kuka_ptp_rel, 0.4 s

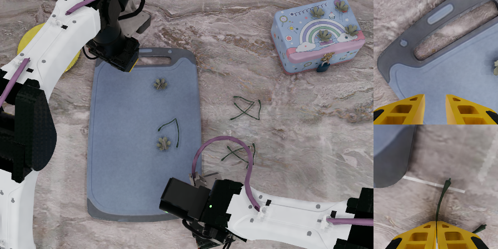R joints 67 99 53 -43 0 51, 108 -51 12, 0 0 -100, 27 -96 0, 1. L joints -18 132 117 -67 0 12, 455 151 73, 11 -4 -99, -50 -86 -2, 19. Camera -1 -10 871, 36 2 -93, 1 -100 -2

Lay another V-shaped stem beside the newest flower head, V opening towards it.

R: PTP_REL {A1 0.16, A2 -0.41, A3 1.08, A4 -1.89, A5 0.24, A6 0.16}
R: GRIP(0.0)
L: PTP_REL {A1 7.55, A2 2.28, A3 3.46, A4 -2.13, A5 1.02, A6 9.69}
L: GRIP(18.6)
